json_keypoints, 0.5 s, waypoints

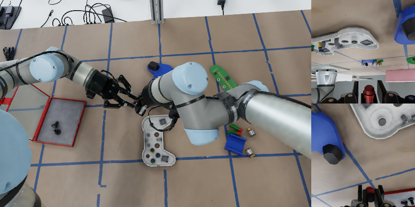R 494 78 145, 23 51 -83, -91 42 1, 13. L 502 99 125, -38 -82 -43, 91 -42 0, 30. Camera 171 -12 823, 42 4 -91, -3 -100 -6
{"right": {"points": [467.2, 17.5, 244.4, 509.5, 71.5, 144.6, 479.4, 85.4, 144.9]}, "left": {"points": [547.6, 197.3, 176.8, 525.0, 88.6, 124.9, 479.7, 109.3, 125.1]}}

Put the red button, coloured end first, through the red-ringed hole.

{"right": {"points": [466.9, 17.5, 244.3, 503.4, 74.2, 144.5, 484.9, 82.7, 144.7]}, "left": {"points": [556.3, 215.4, 186.3, 534.1, 106.7, 134.2, 489.0, 127.4, 134.0]}}
